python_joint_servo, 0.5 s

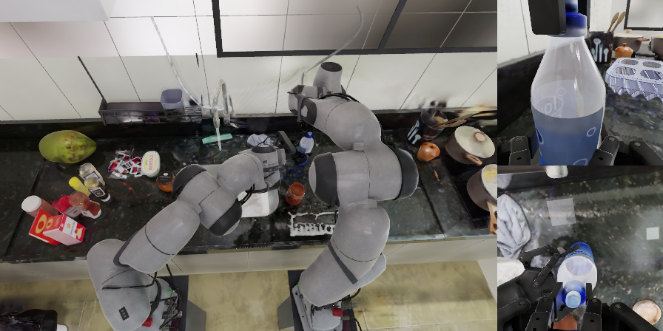R joints 23 12 -27 -113 6 123 -1, 591 -338 219, 0 0 -100, -13 -99 0, 29. L joints -58 57 19 -80 -141 137 138, 593 -347 103, 33 -91 -27, -94 -35 1, 64. Camera -146 -29 1158, 53 -4 -85, -5 -100 1
right.servo_j([0.394, 0.206, -0.466, -1.976, 0.113, 2.153, -0.009])
right.gripper.move(0.029)
left.servo_j([-1.016, 0.999, 0.339, -1.402, -2.465, 2.391, 2.404])
left.gripper.move(0.064)

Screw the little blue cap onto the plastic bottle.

right.servo_j([0.416, 0.208, -0.489, -1.976, 0.120, 2.154, 0.368])
right.gripper.move(0.000)
left.servo_j([-1.016, 0.999, 0.339, -1.401, -2.465, 2.394, 2.402])
left.gripper.move(0.024)
